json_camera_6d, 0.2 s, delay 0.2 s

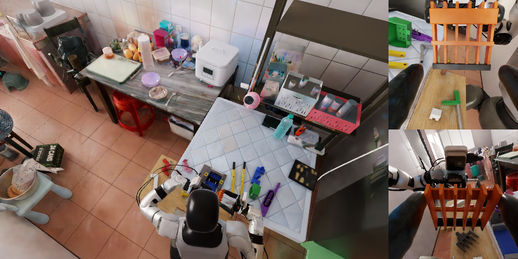R 136 331 980, -88 -46 14, 39 -51 77, 73. L 70 336 1016, 89 44 -12, -36 53 -77, 82. Camera 1199, 2 -57 -82
{"right": {"position": [0.136, 0.331, 0.980], "rotation": [0.287, -0.727, -0.624, 0.387, -0.508, 0.769], "gripper": 0.073}, "left": {"position": [0.070, 0.336, 1.016], "rotation": [0.278, -0.725, -0.630, -0.363, 0.528, -0.768], "gripper": 0.082}}

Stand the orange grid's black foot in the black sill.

{"right": {"position": [0.145, 0.319, 0.991], "rotation": [0.290, -0.717, -0.634, 0.472, -0.470, 0.746], "gripper": 0.032}, "left": {"position": [0.024, 0.297, 1.019], "rotation": [0.194, -0.732, -0.653, -0.174, 0.629, -0.757], "gripper": 0.083}}
